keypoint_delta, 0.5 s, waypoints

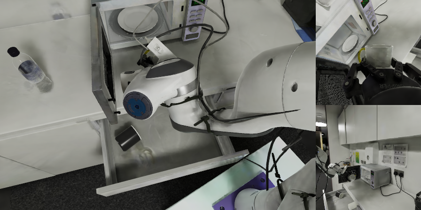R 2 589 467, 14 59 79, 74 47 -48, 82. Camera 1118, -1 89 46, 100 1 0

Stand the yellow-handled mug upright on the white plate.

R496481554477523468444456551
